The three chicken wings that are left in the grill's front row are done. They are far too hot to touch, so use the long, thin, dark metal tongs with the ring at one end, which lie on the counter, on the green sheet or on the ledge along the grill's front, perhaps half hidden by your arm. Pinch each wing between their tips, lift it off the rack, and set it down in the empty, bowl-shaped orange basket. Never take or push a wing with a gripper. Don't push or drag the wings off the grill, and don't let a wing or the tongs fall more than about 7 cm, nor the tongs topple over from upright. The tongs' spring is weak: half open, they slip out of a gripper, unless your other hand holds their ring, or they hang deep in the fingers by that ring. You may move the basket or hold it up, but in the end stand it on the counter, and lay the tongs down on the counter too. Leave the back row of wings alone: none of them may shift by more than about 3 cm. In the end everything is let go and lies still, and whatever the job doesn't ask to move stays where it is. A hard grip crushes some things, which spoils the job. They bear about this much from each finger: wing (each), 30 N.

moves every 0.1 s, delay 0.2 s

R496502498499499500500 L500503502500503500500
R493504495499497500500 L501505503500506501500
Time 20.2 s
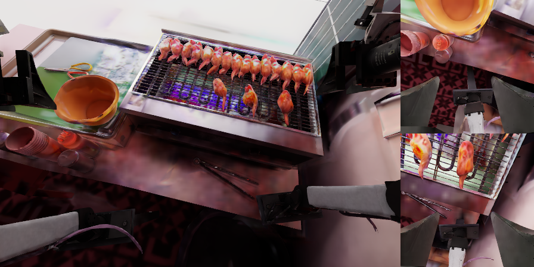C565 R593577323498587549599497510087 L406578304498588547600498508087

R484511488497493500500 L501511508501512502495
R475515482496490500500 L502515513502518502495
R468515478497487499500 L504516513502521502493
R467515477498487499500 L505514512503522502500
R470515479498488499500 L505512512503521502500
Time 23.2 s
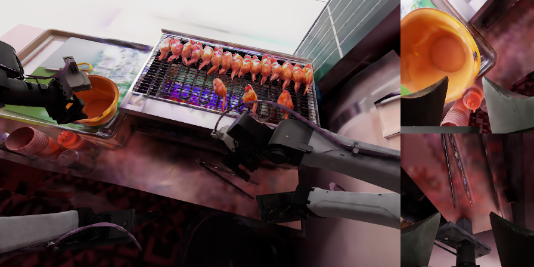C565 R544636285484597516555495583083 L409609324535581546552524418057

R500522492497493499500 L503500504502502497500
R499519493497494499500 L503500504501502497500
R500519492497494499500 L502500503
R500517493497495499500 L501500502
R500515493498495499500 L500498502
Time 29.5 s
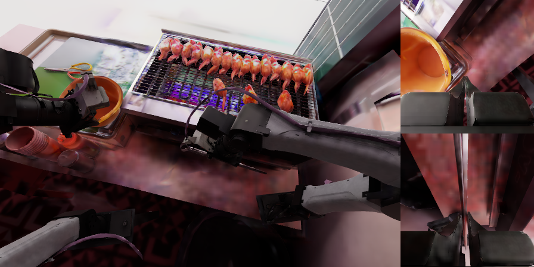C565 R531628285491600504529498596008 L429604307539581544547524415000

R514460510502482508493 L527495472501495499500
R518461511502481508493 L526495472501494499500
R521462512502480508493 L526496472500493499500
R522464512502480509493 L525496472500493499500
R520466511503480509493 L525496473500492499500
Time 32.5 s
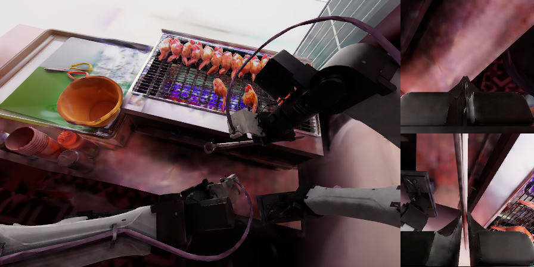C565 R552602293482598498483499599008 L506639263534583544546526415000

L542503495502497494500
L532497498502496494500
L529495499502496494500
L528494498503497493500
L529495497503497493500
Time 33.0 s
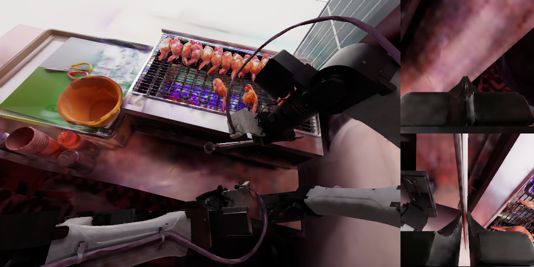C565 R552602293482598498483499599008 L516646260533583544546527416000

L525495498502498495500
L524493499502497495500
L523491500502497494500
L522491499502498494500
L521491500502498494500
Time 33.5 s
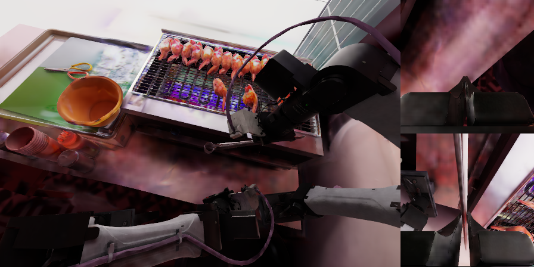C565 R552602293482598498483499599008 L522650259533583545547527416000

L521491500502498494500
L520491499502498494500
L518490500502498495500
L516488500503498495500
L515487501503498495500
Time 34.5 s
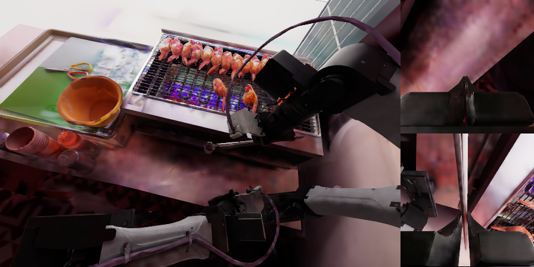C565 R552602293482598498483499599008 L527650258535582546548526416000

hold
hold
hold
hold
hold
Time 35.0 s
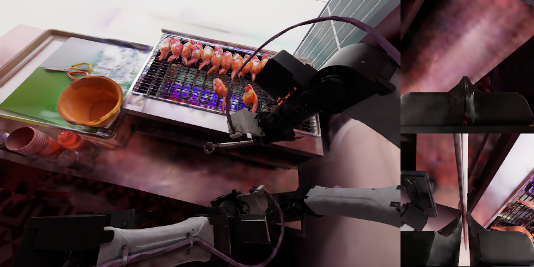C565 R552602293482598498483499599008 L529648258537580547550526417000

hold
L496498500500500500514
L492497501500500501506
L481492503500500502505
L471487504500499502500
L461481506500499502506
L457477507500498502506
L460481508
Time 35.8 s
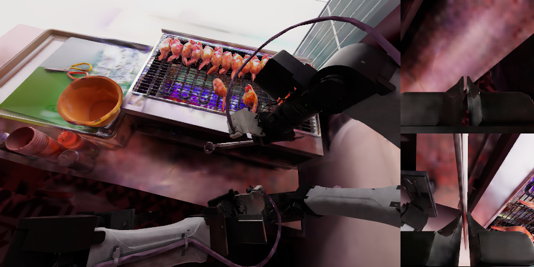C565 R552602293482598498483499599008 L524647258535581547549527417006

L458483510500498503507
L455485510499498504507
L452484509499498504500
L466489507
L465490505499500503508
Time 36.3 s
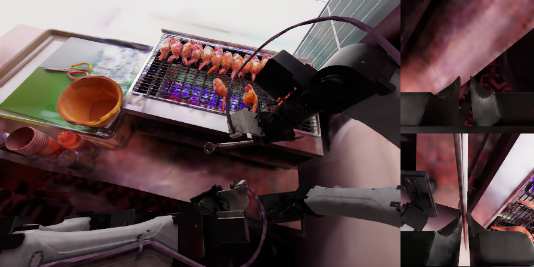C565 R552602293482598498483499599008 L510638260530582548551529419016

L459491506499500505508
L452488507499500505500
L467490505
L466492505499501503506
L460494506499500505506
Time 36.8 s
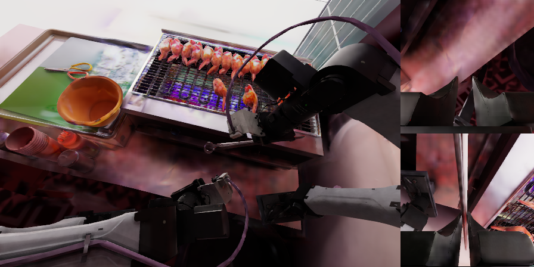C565 R552602293482598498483499599008 L496631263527583549552530420024

L452492508498500506500
L454490511498500504506
L455492513498500505506
L456495514498501506500
L457498516498502506505
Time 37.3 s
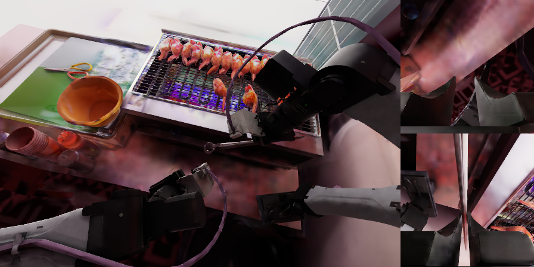C565 R552602293482598498483499599008 L482624267523583550554532422033

L457500518498502506505
L458501519498503507500
L460503520497504508500
L461505522497504508500
L462506522496505508500
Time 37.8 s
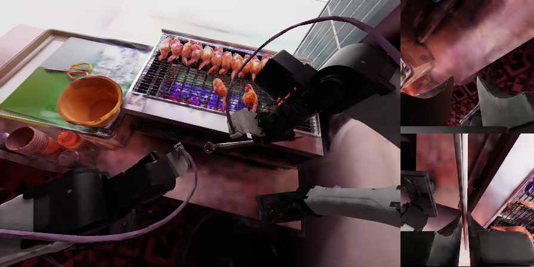C565 R552602293482598498483499599008 L467619276517584552557534425038

L473507512496506506500
L475507512496507505508
L473506515496506505508
L468504521497504505500
L479504513498506503500
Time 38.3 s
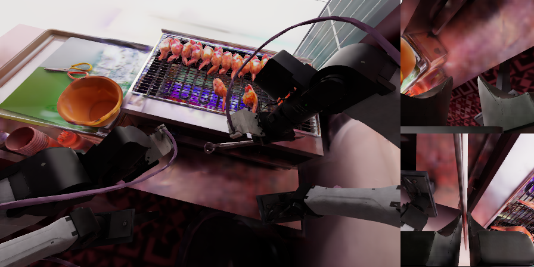C565 R552602293482598498483499599008 L454617286510586550556537426044

L481502516498506503500
L479500520498506502500
L473498527499504503500
L485496520500506501500
L486494522501506500507
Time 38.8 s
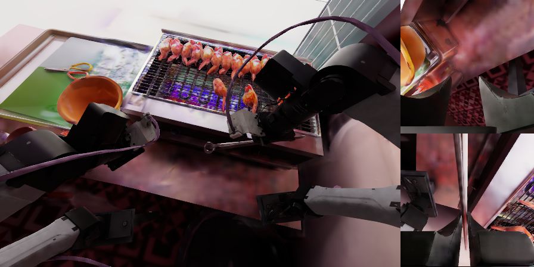C565 R552602293482598498483499599008 L439618295501588547555539426046

L482494525501505500507
L476492531501504501500
L485494522501505500500
L486494522501506500500
L485494522501505500500
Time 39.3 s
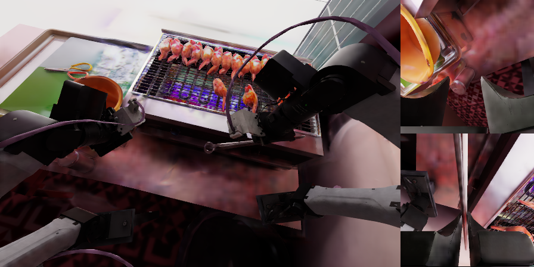C565 R552602293482598498483499599008 L430617303497588547555540426052

L483494524501504500500
L488495519502504500500
L491495517502504499505
L492495515502504499505
L493496514502503499500
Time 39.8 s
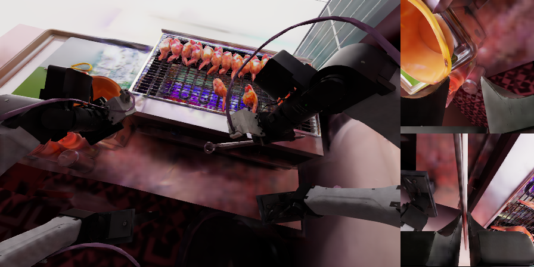C565 R552602293482598498483499599008 L422616311495589546553541426053

L495496512502503499500
L496496511502503498500
L497496510502503498500
L498496510502503498500
L498497510502503498500
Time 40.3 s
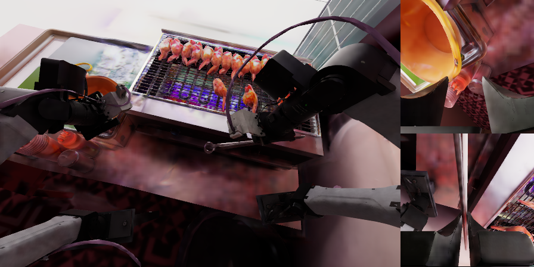C565 R552602293482598498483499599008 L419615314493589545552542425056

L497497510502502498500
L499497507502502497500
L501497506503503497500
L502497505503503497500
L503497504502503497500
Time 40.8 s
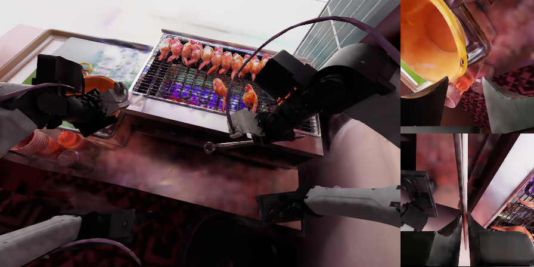C565 R552602293482598498483499599008 L417615316492589545552542425056

L502497503502502497500
L503497503502502497500
L502497503502502498500
L502497502
L501498501
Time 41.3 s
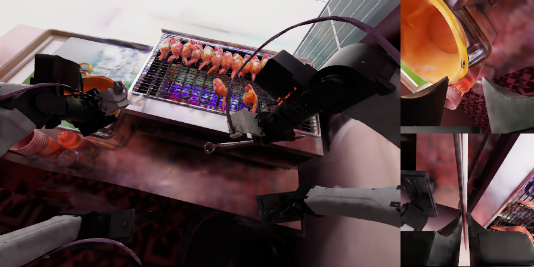C565 R552602293482598498483499599008 L417615317494589546551542425056

L500498500
L500498500
L499498499
hold
hold
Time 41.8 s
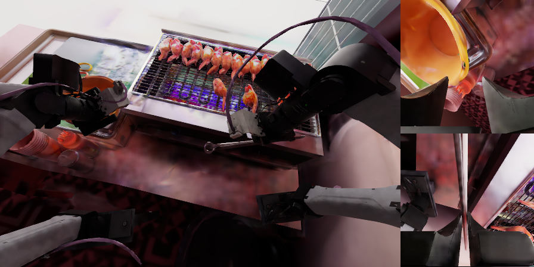C565 R552602293482598498483499599008 L417614318496588547550542425056

hold
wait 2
L498506502
L497512504
L494526508
L491542508496500500500
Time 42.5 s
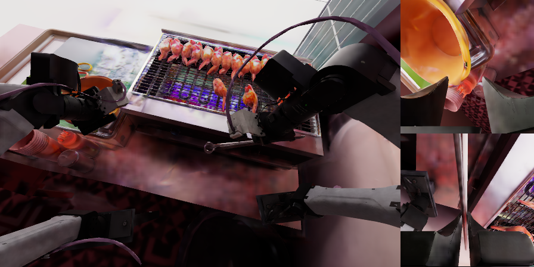C565 R552602293482598498483499599008 L417613319496587549551544426056

L493543500492500500500
L494546497491501500494
L495543502494501500494
L494547502493501500494
L494549498491501500500
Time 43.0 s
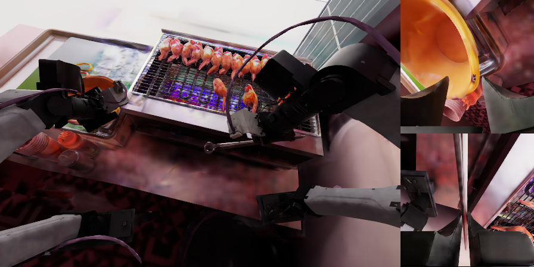C565 R552602293482598498483499599008 L414621325495585553551547429053

L496541496492501500500
L497533494493501500500
L499525492494501500500
L500522490494501499500
L501520490494501499460
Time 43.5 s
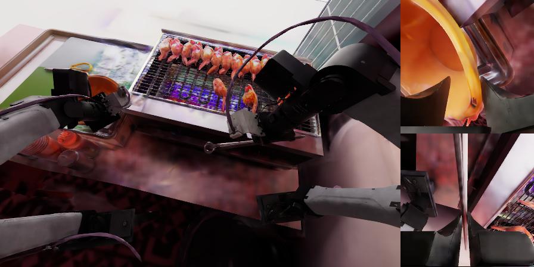C565 R552602293482598498483499599008 L411630329495585552551547428050

L501520489494501499460
L501519490494501500469
L501519490494500500485
L501514492495500500486
L501514492495500500486
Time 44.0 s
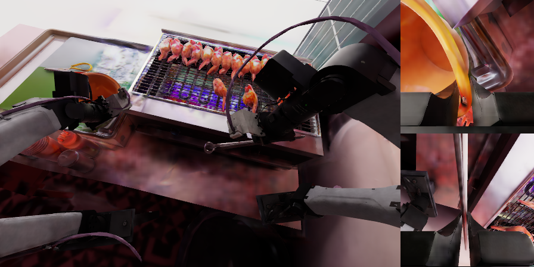C565 R552602293482598498483499599008 L411632328496586551551546427016

L501513492495500500490
L501513493495500500490
L500509493495500500490
L500505493495500500490
L500497495496500500490
L499488497496500500490
L499477496497500500490
L499467499
L499456501
L499446504505500500490
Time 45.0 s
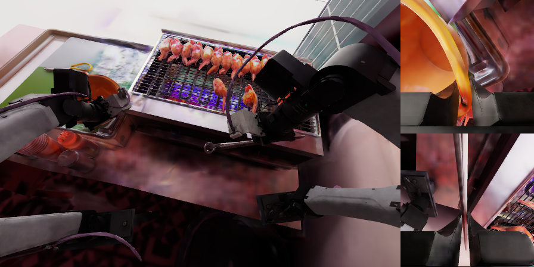C565 R552602293482598498483499599008 L411630325496590544551540424015

L499438507508500500490
L498431510511500500490
L499435512513499500490
L499443511512499500490
L499457509510500500490
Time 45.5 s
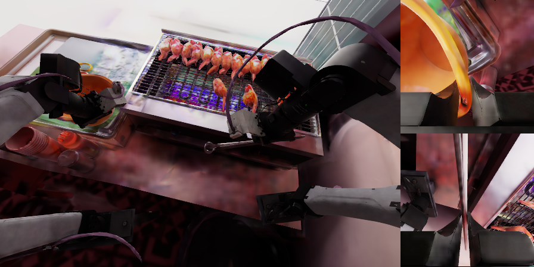C565 R552602293482598498483499599008 L411620322496592538551535421016

L499465509510500500490
L499469508510500500490
L499470508509500500490
L499469508509500500490
L499469508510500501490
L499473507509500501490
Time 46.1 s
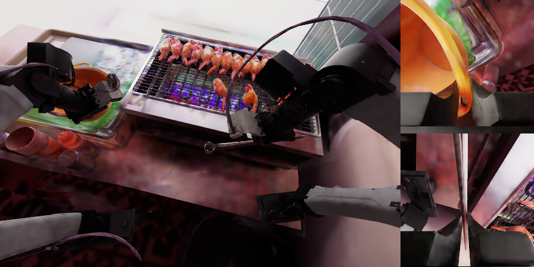C565 R552602293482598498483499599008 L411615323497592540551536422016

L500482504506500500490
L500492503
hold
hold
hold
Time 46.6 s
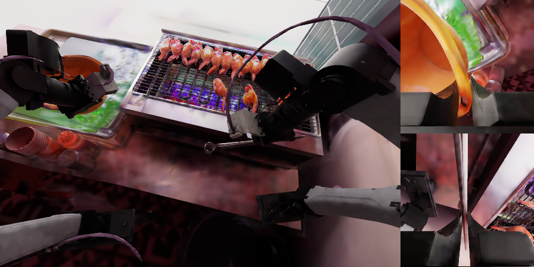C565 R552602293482598498483499599008 L411608324496588547551542425016

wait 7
L504502496
L507502491
L516502480499502501490
L525503469499503500490
L522506471
L520509469498501501490
L522512466497501501490
L524512463496501501490
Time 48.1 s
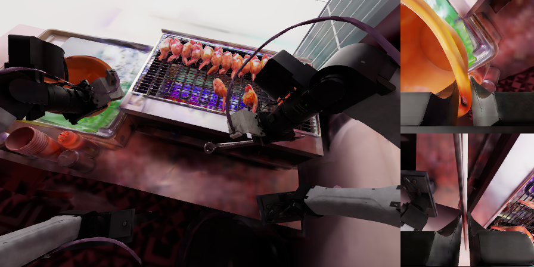C565 R552602293482598498483499599008 L418605319500587550547544424015

L524509462497500501490
L523510462498500502490
L522512463498499502490
L521512463498499502490
L520511463497498502490
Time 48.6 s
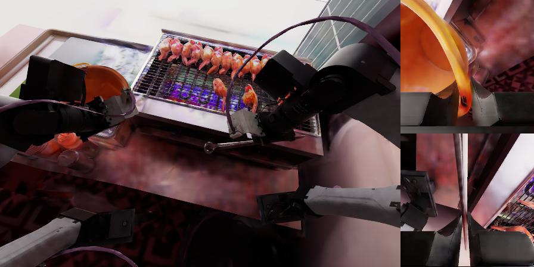C565 R552602293482598498483499599008 L432606305504587549541544420015

L518512464497498502490
L518511465498497502490
L519511464499497503490
L517511466499497503490
L517511467500496503490
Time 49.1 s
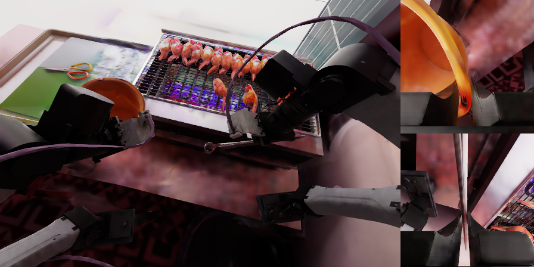C565 R552602293482598498483499599008 L443606293508588548536542417015

L517512468500496503490
L515512470500496503490
L516516473501496503490
L519519475501497504490
L517520479501497504490
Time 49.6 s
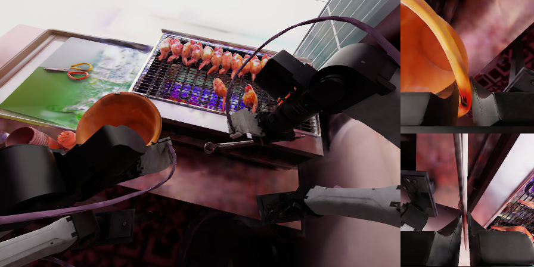C565 R552602293482598498483499599008 L455607280511588546531541414015

L518525484501498504490
L520529487502499504490
L520530489502500504490
L519532489502501505490
L520532489503502504490
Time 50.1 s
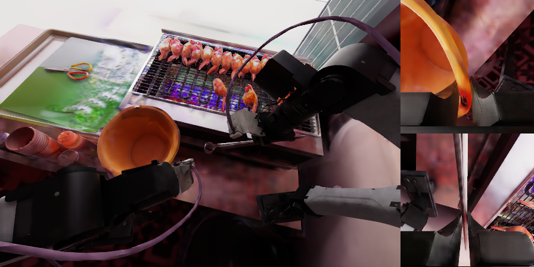C565 R552602293482598498483499599008 L469615271514589544526540412015

L519532490503503505490
L518532490503504505490
L519533490503504505490
L518532490503504505490
L517533490503504506490
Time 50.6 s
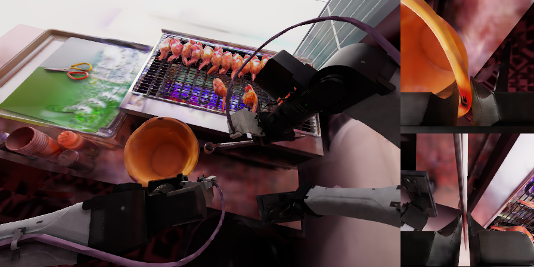C565 R552602293482598498483499599008 L483625266518588543520540410015

L518533490504504505490
L518531490504504505490
L519530490504505504490
L522529491504505503490
L524526492504505502490
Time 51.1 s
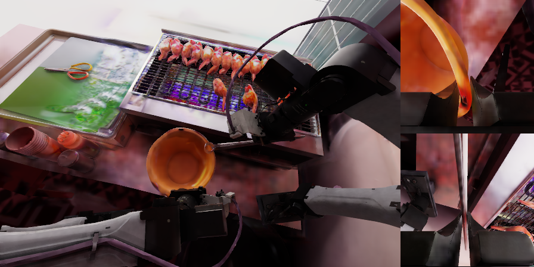C565 R552602293482598498483499599008 L494635262520589542512540409015

L526525492504505502490
L530523491504506501490
L529521491504506501490
L526525492504507502490
L526528492504507502490
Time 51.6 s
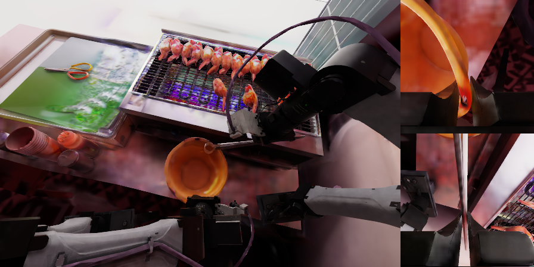C565 R552602293482598498483499599008 L505647257522589540505540409015

L516521495504505502490
L508520497503503502490
L505521500503502501490
L503524501503502501490
L498526501503501503490
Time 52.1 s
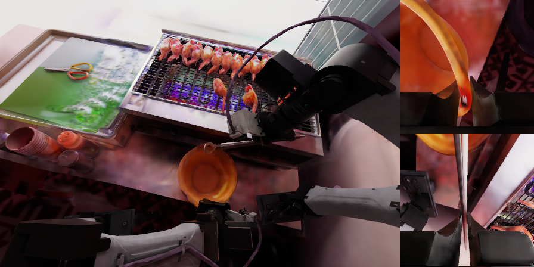C565 R552602293482598498483499599008 L514655255525589539499541409015

L494521501503501504490
L491518502503501504490
L490514501502501504490
L488514501502500505490
L488514500502500505490
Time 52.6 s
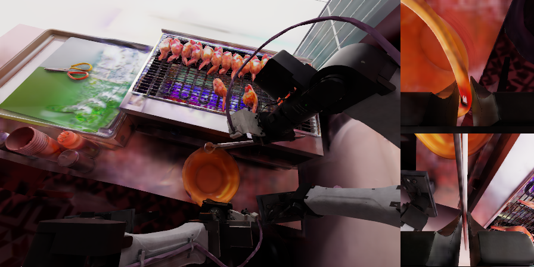C565 R552602293482598498483499599008 L517660255527588540499542409015

L488514500502500505490
L488514500502500505532
L488514500502500505532
L488513500501500504525
L491506500
L496500500
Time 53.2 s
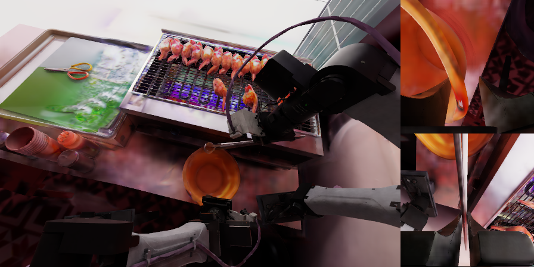C565 R552602293482598498483499599008 L515664255524588540497542409046

L499498500
L500498500
L500493498
L500488495
L500475489
